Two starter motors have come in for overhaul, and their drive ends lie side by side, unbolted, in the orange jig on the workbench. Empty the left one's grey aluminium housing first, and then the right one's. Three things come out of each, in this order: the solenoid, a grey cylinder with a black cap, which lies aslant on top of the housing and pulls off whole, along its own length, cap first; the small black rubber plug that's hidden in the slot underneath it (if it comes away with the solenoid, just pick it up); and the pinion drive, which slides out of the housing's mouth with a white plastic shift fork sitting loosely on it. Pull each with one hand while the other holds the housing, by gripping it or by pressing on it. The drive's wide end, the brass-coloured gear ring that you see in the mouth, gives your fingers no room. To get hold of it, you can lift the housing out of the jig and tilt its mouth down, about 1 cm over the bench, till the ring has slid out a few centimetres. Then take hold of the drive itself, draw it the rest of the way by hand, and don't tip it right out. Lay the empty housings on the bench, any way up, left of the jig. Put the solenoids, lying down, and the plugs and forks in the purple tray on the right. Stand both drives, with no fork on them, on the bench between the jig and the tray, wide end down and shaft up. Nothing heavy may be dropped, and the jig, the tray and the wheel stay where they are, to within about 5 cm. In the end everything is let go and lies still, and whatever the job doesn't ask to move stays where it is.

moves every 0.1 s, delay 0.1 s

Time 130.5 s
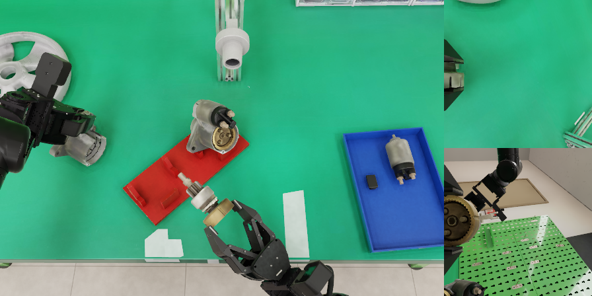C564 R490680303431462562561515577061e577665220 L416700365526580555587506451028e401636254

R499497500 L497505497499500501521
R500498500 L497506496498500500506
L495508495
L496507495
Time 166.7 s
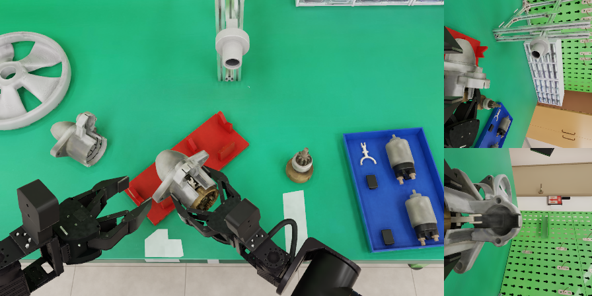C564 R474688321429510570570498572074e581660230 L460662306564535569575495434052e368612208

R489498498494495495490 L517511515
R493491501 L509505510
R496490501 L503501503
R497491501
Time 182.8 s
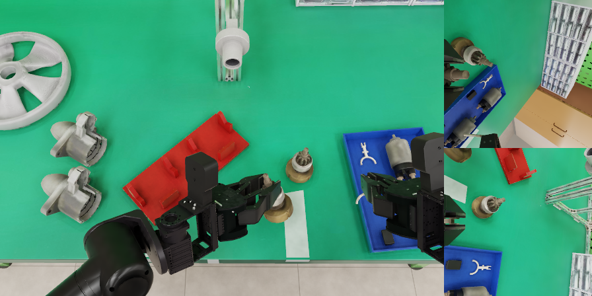C564 R562680319474572564595508530008e626615219 L520683320571534562571465438028e412659231

R537544517482513492492 L553523515518505517490
R530545515486511494492 L547527517516504514490
R515547509492506497492 L527531511509502508490
R506547505497503498492 L513531503503501503490
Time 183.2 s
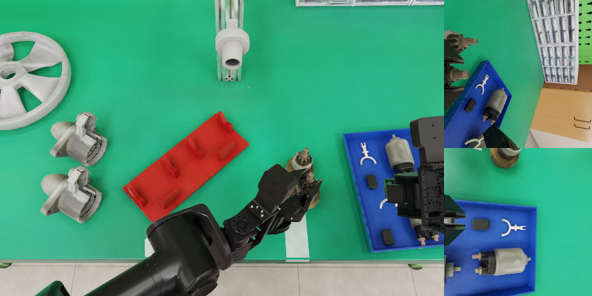C564 R577699324493587549599501512008e619627229 L540693326567534566571497429028e429660240

R499538499 L501525502
R498530496 L500517499
R499516498499500500514 L501508498501500501529
R499507497499500500514 L501503498501500501529e498497505
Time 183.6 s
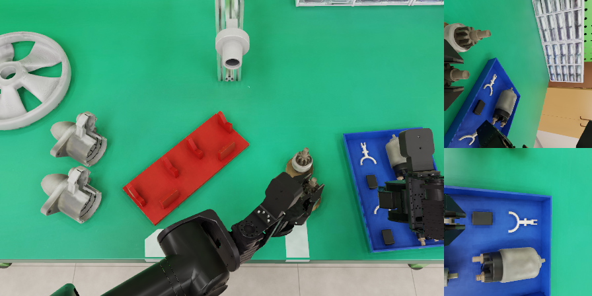C564 R578712325495588547599500510009e615632231 L541701327567534566571499429029e433660241

R500502499500500500511 L501502499500500501524e497497506
R500502499 L498506499500501502508
L496507499
L496507498
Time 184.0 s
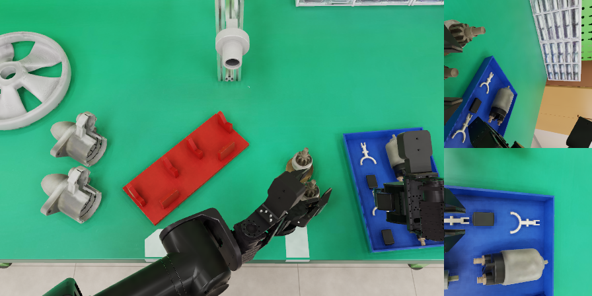C564 R578713325495588547599500510020e615632231 L542700327567533566570499429055e433659242

L498506498
L499504498
L499502499
hold
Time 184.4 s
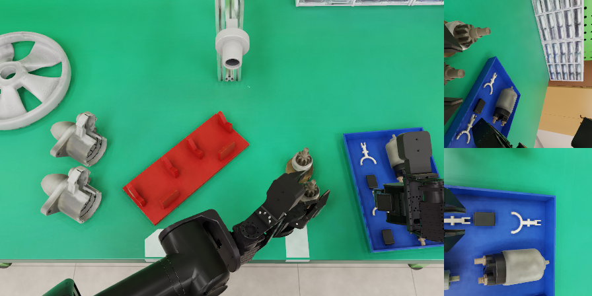C564 R578713325495588547599500510020e615632231 L542701326567534566570500429055e433659242

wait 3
R500489499500500501505 L494497495
R500478498500500501505 L489494489
R505455498500500499514 L480490480
R505438498501500499512 L475487474
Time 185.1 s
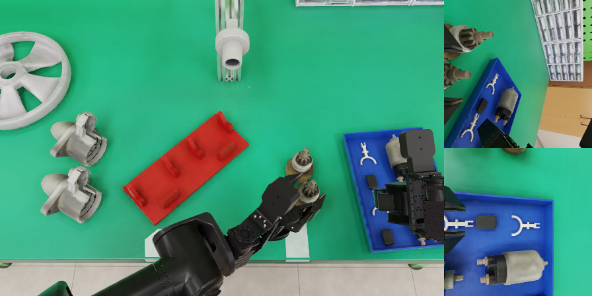C564 R577708323493589546599502511026e617630230 L538700323567534566570501429055e428659240

R506430501502500499518 L473480474
R505431499502500499513 L474473476
R505447502502500499512 L478463480501500499512
R505463503502500499506 L481459482501500499512
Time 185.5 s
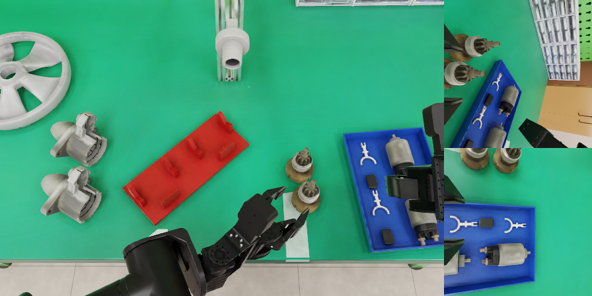C564 R577684321493589545599502511044e621621230 L528691313567535566570500429057e415658235

R503482502 L487466488500500499512
R502492502 L491476493500500499506
R502497501 L495488498
R502498501 L498496501
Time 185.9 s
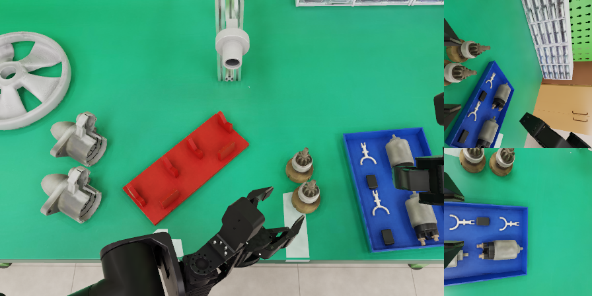C564 R578677321493588546599501511048e622619230 L523680308567534566570500429070e407655234

R502498501
R502498501
R502498501
hold
hold
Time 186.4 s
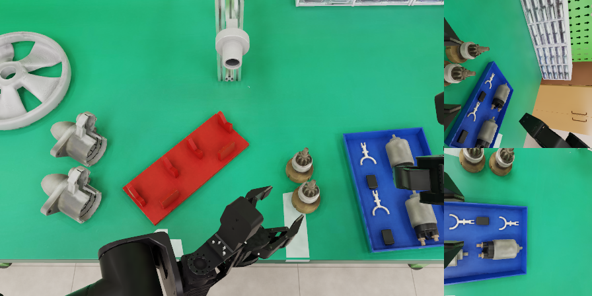C564 R578677321494588547599501511048e622618230 L523680308567534566570500429070e407655234

hold
hold
hold
hold
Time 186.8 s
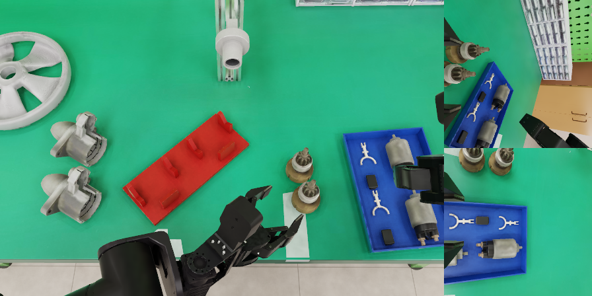C564 R578677321494588547599501511048e622618230 L523680308567534566570500429070e407655234

hold
hold
hold
hold
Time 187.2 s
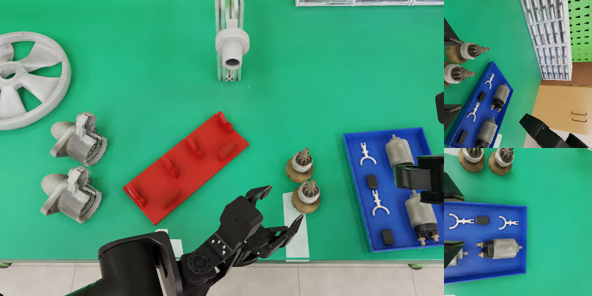C564 R578677322494588547599501511048e622618230 L523680308567534566570500429070e407655234

hold
hold
hold
hold
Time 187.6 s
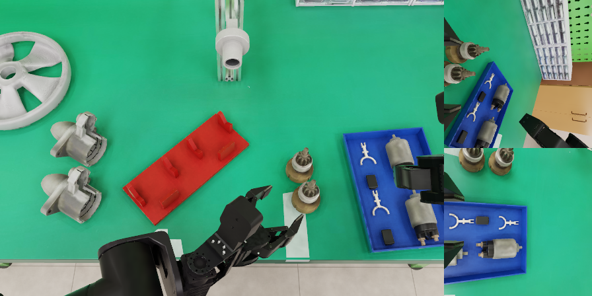C564 R578677322494588547599501511048e622618230 L523680308567534566570500429070e407655234

done
